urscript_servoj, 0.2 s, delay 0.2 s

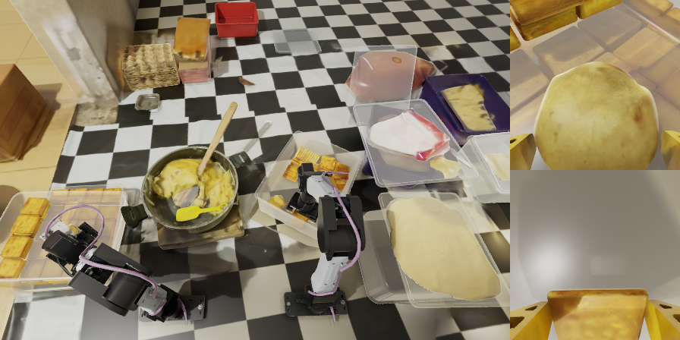R joints 1 106 65 -51 -1 31, 305 -222 18, -4 1 -100, -50 -87 1, 62. L joints 62 86 34 20 8 5, 205 573 98, 51 68 -53, 80 -60 1, 80. Camera -108 -17 967, 55 -3 -83, -3 -100 1
servoj([0.0187, 1.8458, 1.1299, -0.8960, -0.0167, 0.5393]) # right
rq_move(89) # right
servoj([1.0905, 1.5053, 0.5862, 0.3572, 0.1447, 0.0842]) # left
rq_move(38) # left

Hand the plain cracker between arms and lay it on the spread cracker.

rq_move(104) # right
servoj([1.0886, 1.5027, 0.5909, 0.3579, 0.1416, 0.0779]) # left
rq_move(37) # left
